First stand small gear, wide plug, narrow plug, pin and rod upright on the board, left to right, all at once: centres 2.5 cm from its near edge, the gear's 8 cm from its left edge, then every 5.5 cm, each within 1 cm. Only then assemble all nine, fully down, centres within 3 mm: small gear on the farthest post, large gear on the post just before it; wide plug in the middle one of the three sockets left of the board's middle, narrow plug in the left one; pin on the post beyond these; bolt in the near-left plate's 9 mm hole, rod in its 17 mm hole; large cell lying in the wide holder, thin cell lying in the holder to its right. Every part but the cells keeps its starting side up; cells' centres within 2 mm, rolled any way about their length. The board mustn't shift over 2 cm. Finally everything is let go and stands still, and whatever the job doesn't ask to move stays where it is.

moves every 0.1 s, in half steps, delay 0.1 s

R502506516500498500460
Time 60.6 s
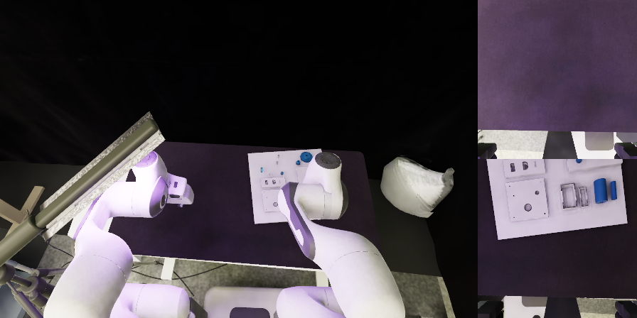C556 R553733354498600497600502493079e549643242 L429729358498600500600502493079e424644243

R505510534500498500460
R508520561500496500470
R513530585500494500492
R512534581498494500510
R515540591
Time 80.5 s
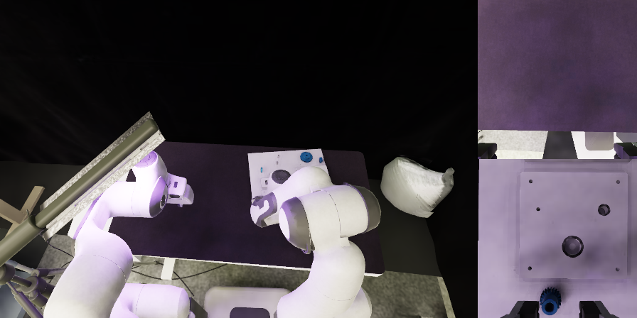C556 R532786380499600502600501506028e544646310 L429729358498600500600502493078e424644243

R565474564
R567490570
R566500574
R546510554
R544516558
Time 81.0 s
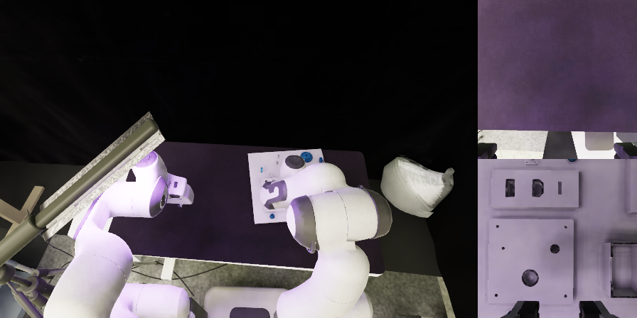C556 R545780391499600503600500506028e549646310 L429729358498600500600502493078e424644243

R546518562
R555516571
R546514558
R550516561
R551516563
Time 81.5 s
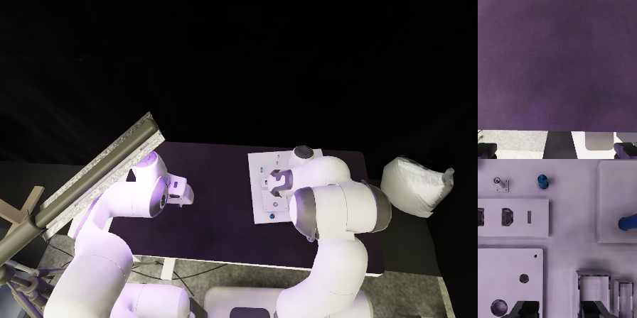C556 R553780401499600502600500506028e551649316 L429729358498600500600502493078e424644243

R558514573
R544514558
R548516561
R551516565
R558516575
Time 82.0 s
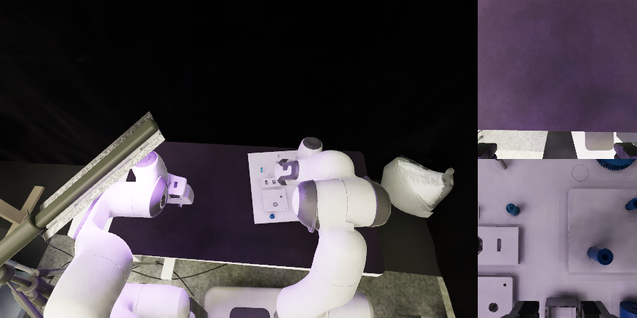C556 R562780410500600502600500506028e554653321 L429729358498600500600502493078e424644243

R546514560
R549516563
R551516565
R558516575
R544516560
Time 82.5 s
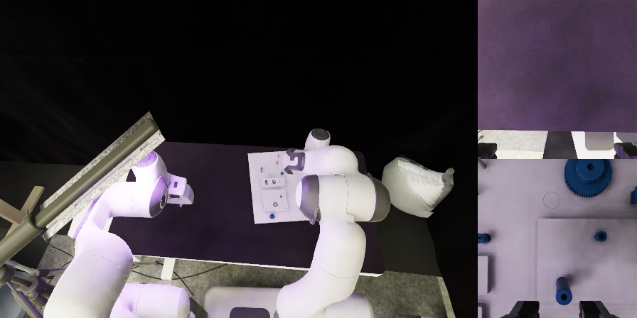C556 R571780420500600502600500506028e557658327 L429729358498600500600502493078e424644243

R549516563
R549518569
R558516579
R545516564
R549518565
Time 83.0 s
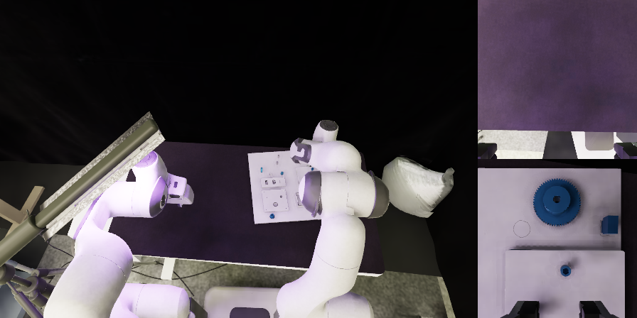C556 R582780432500600502600500506028e561665333 L429729358498600500600502493078e424644243

R549520567
R551520571
R542520562
R536528555
R529532547
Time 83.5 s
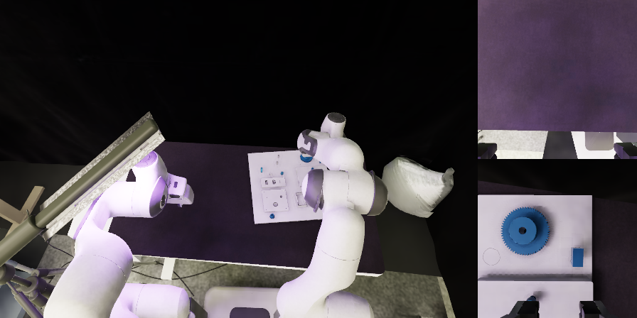C556 R590781440499600502600500506028e565672338 L429729358498600500600502493078e424644243

R524534542
R520532538
R517530532
R511524525
R504524520
